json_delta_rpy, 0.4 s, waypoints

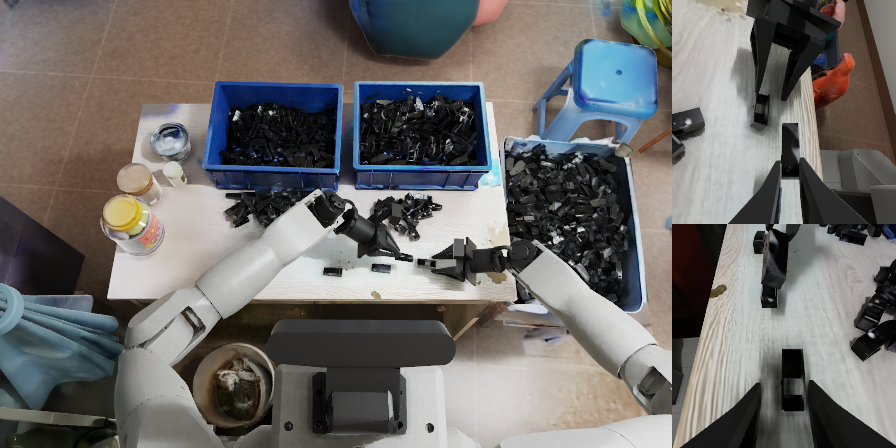R 464 -209 30, 8 86 -50, 100 -10 0, 33. L 475 -102 93, -27 -77 -58, -92 3 39, 13. Camera 59 13 1268, 38 2 -92, 1 -100 -2

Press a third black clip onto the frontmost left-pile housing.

{"right": {"position": {"x": 6.0, "y": 3.2, "z": -3.7}, "rotation": {"roll": -0.2, "pitch": -0.4, "yaw": -0.1}, "grip": 0.38}, "left": {"position": {"x": -0.8, "y": 0.0, "z": -0.3}, "rotation": {"roll": 0.0, "pitch": 0.0, "yaw": -0.1}, "grip": 0.00}}
